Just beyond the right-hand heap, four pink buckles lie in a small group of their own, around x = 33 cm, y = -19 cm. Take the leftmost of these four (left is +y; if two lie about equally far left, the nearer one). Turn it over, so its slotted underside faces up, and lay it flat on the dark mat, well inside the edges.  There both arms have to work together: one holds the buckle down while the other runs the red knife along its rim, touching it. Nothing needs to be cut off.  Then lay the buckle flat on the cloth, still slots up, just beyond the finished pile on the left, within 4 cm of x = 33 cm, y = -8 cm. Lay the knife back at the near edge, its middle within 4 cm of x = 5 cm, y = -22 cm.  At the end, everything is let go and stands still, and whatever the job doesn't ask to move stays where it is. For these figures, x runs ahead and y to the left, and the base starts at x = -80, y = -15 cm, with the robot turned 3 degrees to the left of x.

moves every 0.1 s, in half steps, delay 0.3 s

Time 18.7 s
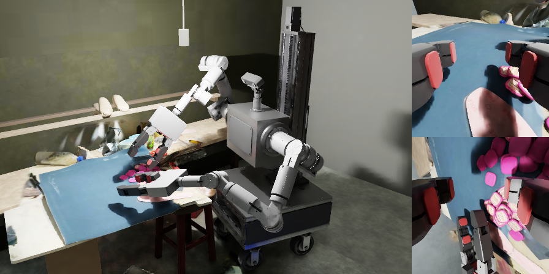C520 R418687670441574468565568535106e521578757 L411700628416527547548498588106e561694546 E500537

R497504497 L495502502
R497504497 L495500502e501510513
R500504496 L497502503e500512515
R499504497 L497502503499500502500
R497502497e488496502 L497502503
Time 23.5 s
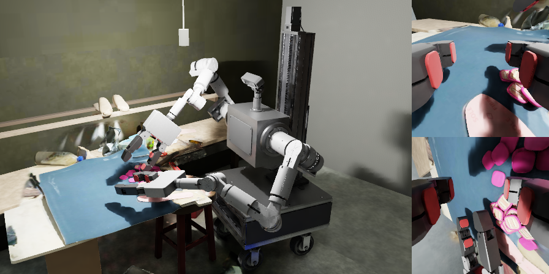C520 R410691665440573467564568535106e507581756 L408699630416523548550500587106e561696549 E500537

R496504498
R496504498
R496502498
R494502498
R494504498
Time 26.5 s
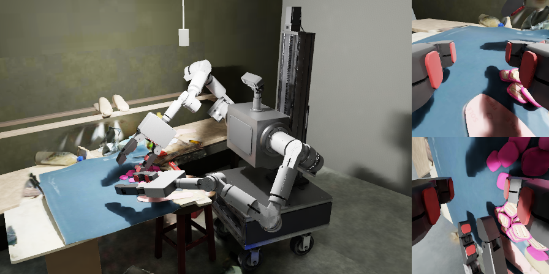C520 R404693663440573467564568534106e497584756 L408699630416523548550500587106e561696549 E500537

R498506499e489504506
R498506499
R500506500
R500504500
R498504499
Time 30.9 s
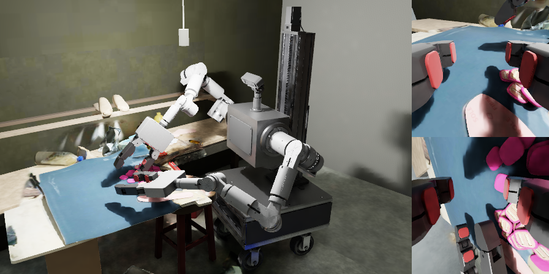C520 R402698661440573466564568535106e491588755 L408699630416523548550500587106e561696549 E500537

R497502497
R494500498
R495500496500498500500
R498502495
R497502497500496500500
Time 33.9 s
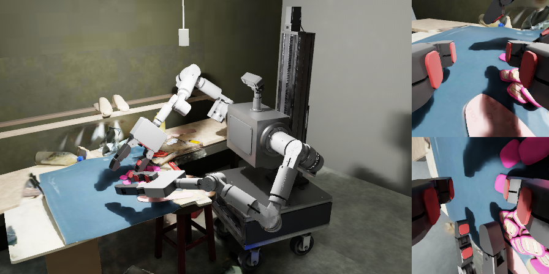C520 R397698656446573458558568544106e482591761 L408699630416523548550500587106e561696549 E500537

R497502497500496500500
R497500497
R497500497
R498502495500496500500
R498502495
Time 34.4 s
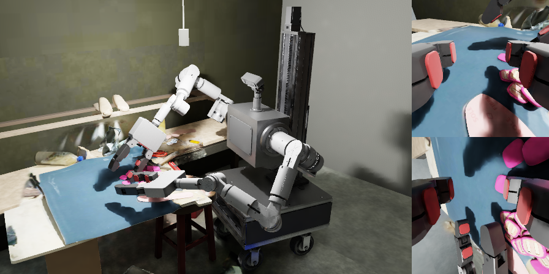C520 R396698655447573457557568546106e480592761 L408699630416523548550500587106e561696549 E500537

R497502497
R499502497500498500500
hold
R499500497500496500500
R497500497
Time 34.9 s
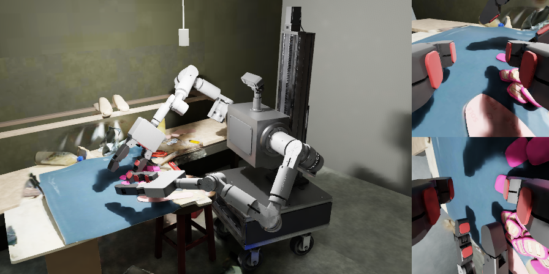C520 R396698654448573456556568547106e478593762 L408699630416523548550500587106e561696549 E500537

R497502497
R498502495500498500500
R498502495500496500500
R498502495
R497500497500496500500
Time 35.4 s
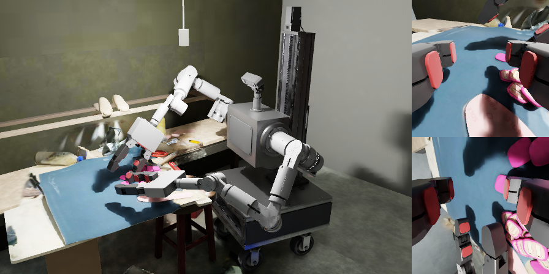C520 R395698653449573455554569548106e477594763 L408699630416523548550500587106e561696549 E500537

R497502497
hold
R499502497500498500500
R500500496
R497500497500498500500
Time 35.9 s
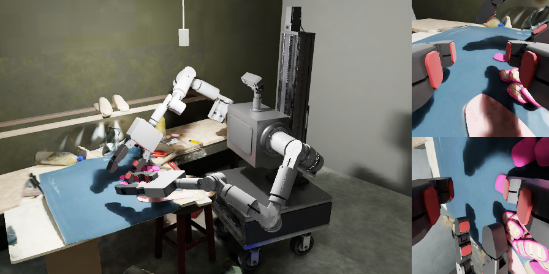C520 R395698652450573453553569550106e475595764 L408699630416523548550500587106e561696549 E500537

R497500497500496500500
R497502497
R498502495498498499500
R498502495500496500500
R497500497
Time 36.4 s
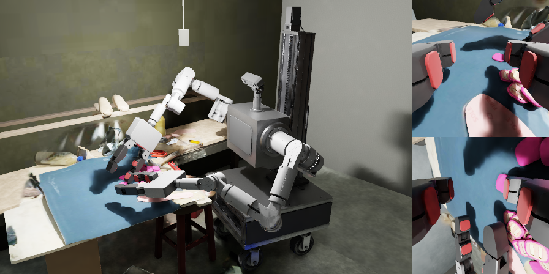C520 R394698650451573452551569551106e474596764 L408699630416523548550500587106e561696549 E500537

hold
R499502497500498500500
R500502496
R497502497501496498500
R498502495
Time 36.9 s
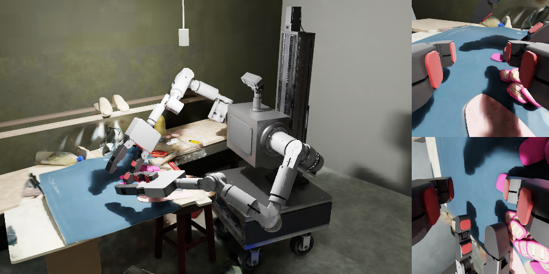C520 R394698649452573450550569552106e472597765 L408699630416523548550500587106e561696549 E500537

R497502497498498499500
R497502497
R497500497500496500500
R500502496
R499504497
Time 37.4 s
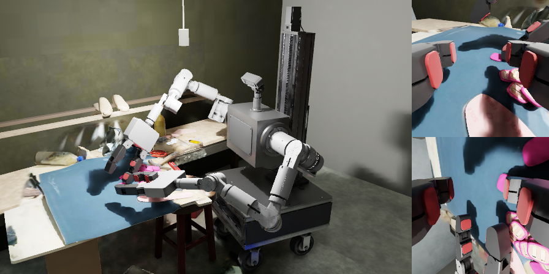C520 R393698648454573449549569553106e470599766 L408699630416523548550500587106e561696549 E500537

hold
R497502497500498500500
R497502497500496500500
R499502497
R497502497500496500500
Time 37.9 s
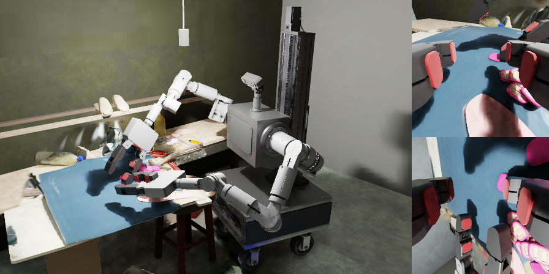C520 R392698647455573448548569554106e469600766 L408699630416523548550500587106e561696549 E500537

R498502495
R497502497
R497502497500498500500
hold
R499502497
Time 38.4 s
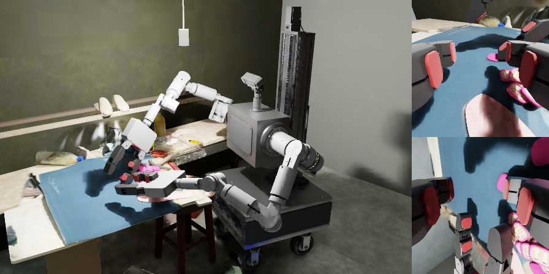C520 R392698646456572447546569556106e467602767 L408699630416523548550500587106e561696549 E500537

R499500497500498500500
R500502496
R498502495
R497502497500498500500
R497502497
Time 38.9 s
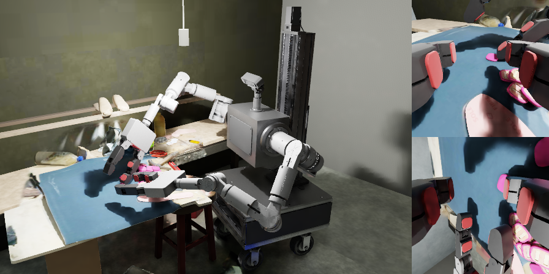C520 R392698645457572446545569557106e466603767 L408699630416523548550500587106e561696549 E500537

R498502495500498500500e506498492
R497502497e506496490
hold
R499502497
R500502496
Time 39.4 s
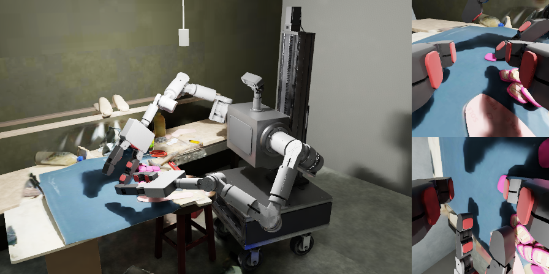C520 R391698644458572445545569557106e466604766 L408699630416523548550500587106e561696549 E500537

R498502495
R498502495
R498502495
R499502497
R499502497
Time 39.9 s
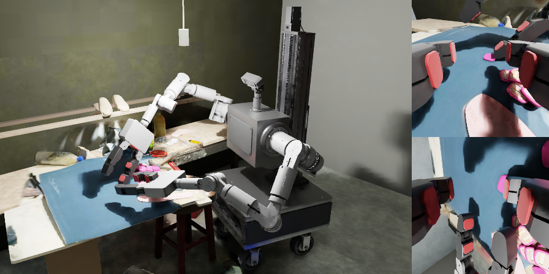C520 R390698643458572445544569557106e466604765 L408699630416523548550500587106e561696549 E500537

R497500497e506498490
R498502495e507498488
R498502495
R498502495
R498502495
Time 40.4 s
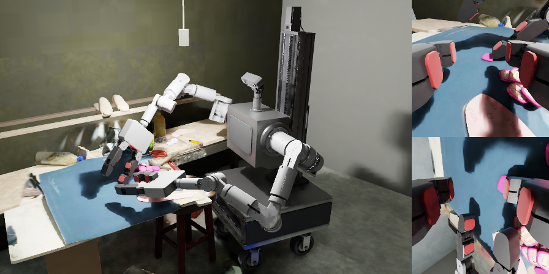C520 R389698642458572445544569557106e466604764 L408699630416523548550500587106e561696549 E500537

R497502497
R497502497
R499502497
R500502496
hold
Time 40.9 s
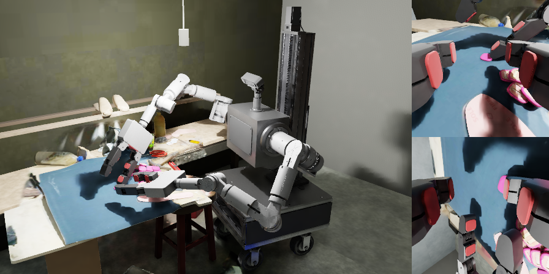C520 R389698641458572445544569557106e466605762 L408699630416523548550500587106e561696549 E500537

R499502497
R497500497e506498490
R497502497e509498489
R500502496
R498502495
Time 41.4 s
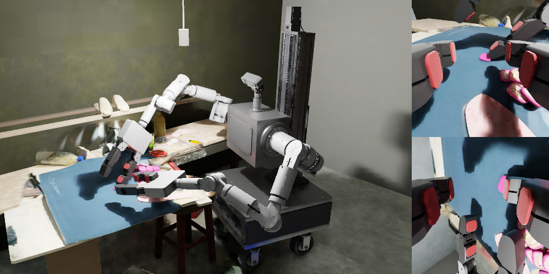C520 R388698640458572445544569557106e466605761 L408699630416523548550500587106e561696549 E500537

R498502495
R497502497
R497502497
R497502497
R500502496
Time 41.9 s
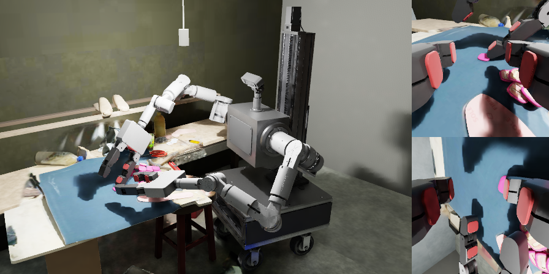C520 R387698639458572445544569557106e467606759 L408699630416523548550500587106e561696549 E500537

R500500496
R498500495
R497502497
R497502497
R498502495e507498488
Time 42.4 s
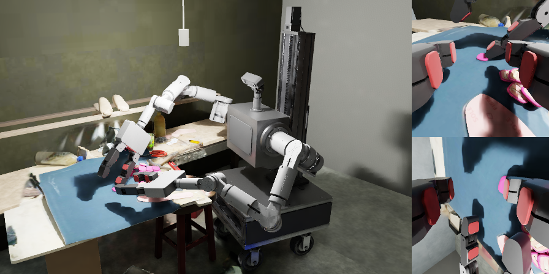C520 R387698638458572445544569557106e467606758 L408699630416523548550500587106e561696549 E500537

R500502496e510498487
hold
R499500497
R497500497
R497502497
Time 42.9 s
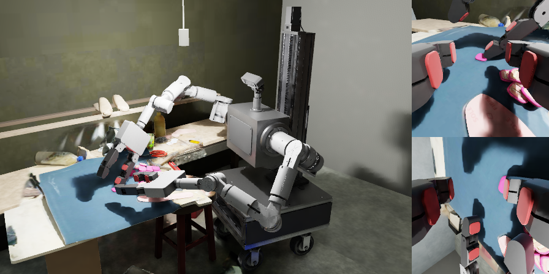C520 R386698637458572445544569558106e468607756 L408699630416523548550500587106e561696549 E500537

R498502495
R498502495
R498502495
R498500495
R498502495
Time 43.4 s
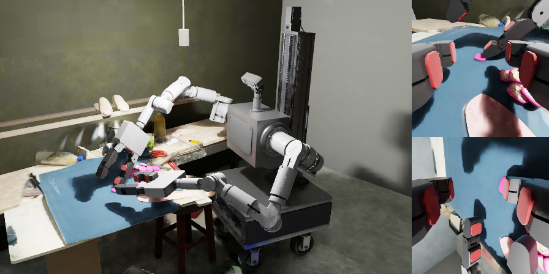C520 R385698637458572445544569557106e468607755 L408699630416523548550500587106e561696549 E500537

hold
hold
hold
hold
R504490506
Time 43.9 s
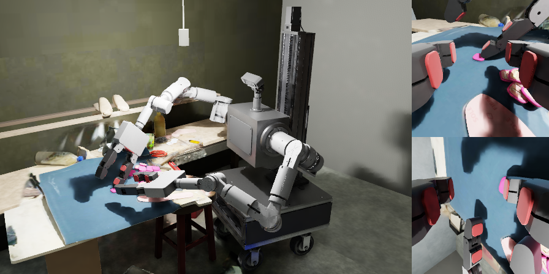C520 R385698636458572445544569557106e468608754 L408699630416523548550500587106e561696549 E500537

R507478509
R507476509
R506478511
R510478513
R509476515
R509476515
R509478515
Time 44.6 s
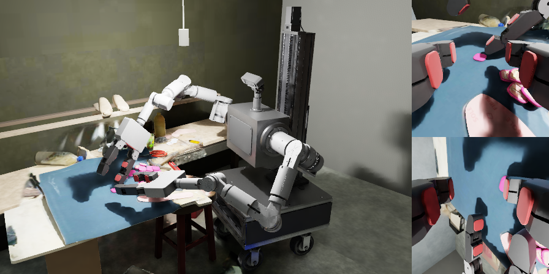C520 R387694638458572445544569558106e469605757 L408699630416523548550500587106e561696549 E500537

R510476513
R510476513e516480509
R506480511e516482504
R508480512
R510478513
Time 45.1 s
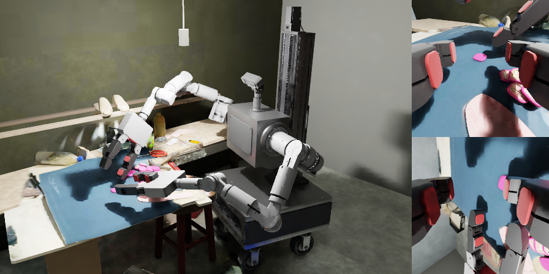C520 R390688641458572445544569557106e471600761 L408699630416523548550500587106e561696549 E500537

R509478515 Le499508508
R509478515 Le499508508
R509478515
R510478513
R512476513
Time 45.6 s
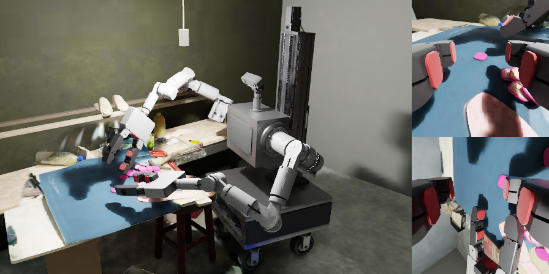C520 R392682645458572446544569557106e474596764 L408700630416524548549501587106e561697549 E500537

R511476515
R505486509
R507488509 L494502504
R510484513 L488504508500502500500
R510482517e518484509 L485504509
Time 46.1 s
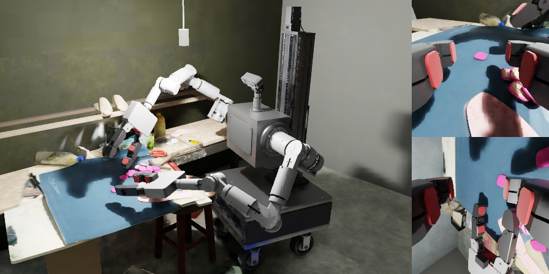C520 R394676648458572446544569557106e476592768 L408700630416524548549500587106e561697549 E500537

R511478515e520482510 L484502507500504500500
R513478516 L485502509
R513480516 L485502509e485496509
R510480517 L486504507500502500500
R507488509 L491502505
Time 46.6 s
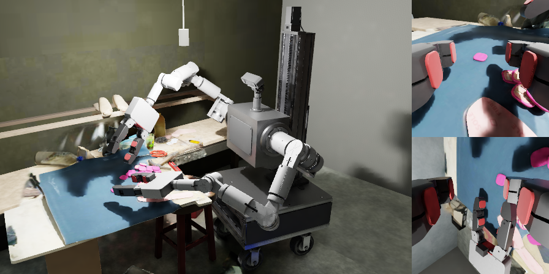C520 R397672652458572445544569557106e479589771 L405701631416524549551500586106e558695550 E500537

R501496503 L489500506500504500500
L483504510
L482502512e482500517
L485504511500504500500e485504520
L487504510
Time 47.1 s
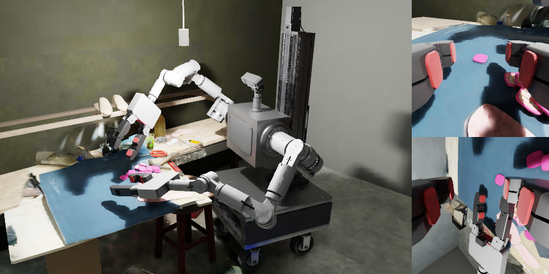C520 R399668655457572446544569557106e481587774 L401702633418524551553500585106e555692550 E500537

L486504507
L490502504
L491502507500502500500
L491504505
L491500505502502501500
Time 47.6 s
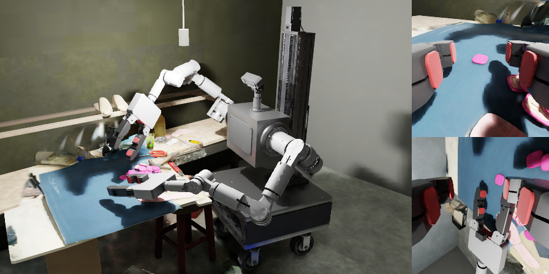C520 R399668655458572446544569557106e481587774 L398703635419525553555500584106e551691553 E500537

L491500505
L492502503500502500500e492504514
L494502504e491508516
L495502507
L494502504
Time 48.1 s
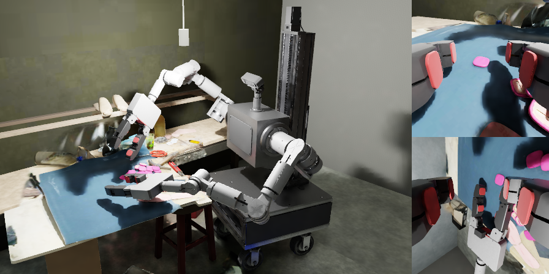C520 R399668655458572446544569557106e481587774 L396703636420524554556500583106e549689554 E500537

L495502502500502500500
Re507498494 L497502503
Re509496495 L497500503
L497502503
L495502502
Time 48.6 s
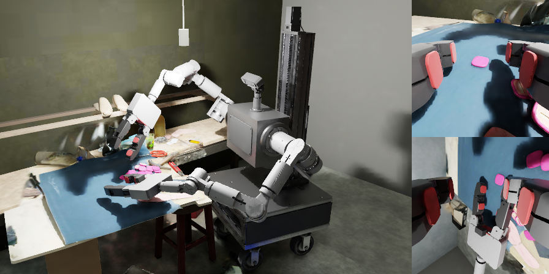C520 R399669655458572445544569557106e481587774 L394704637420525555557500582106e548689556 E500537

L495502502
L497502503500502500500
L497502503
L497500503
L497500503
